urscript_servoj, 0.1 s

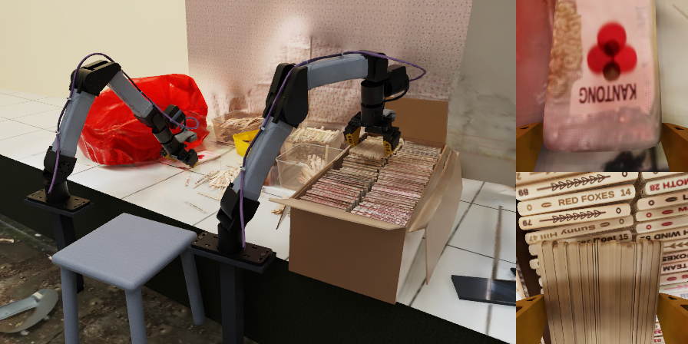R joints -36 119 125 -84 -6 -26, 362 -544 213, 23 -4 -97, -18 -98 0, 85. L joints -17 119 68 -5 -3 -4, 461 165 13, 54 -12 -83, -22 -98 0, 93. Camera -809 -776 614, 83 41 -38, 45 -90 0
servoj([-0.6350, 2.0821, 2.1796, -1.4611, -0.1058, -0.4452]) # right
rq_move(23) # right
servoj([-0.2991, 2.0722, 1.1830, -0.0929, -0.0476, -0.0661]) # left
rq_move(0) # left

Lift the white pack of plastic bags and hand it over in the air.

servoj([-0.6363, 2.0509, 2.0955, -1.3940, -0.1132, -0.4519]) # right
rq_move(136) # right
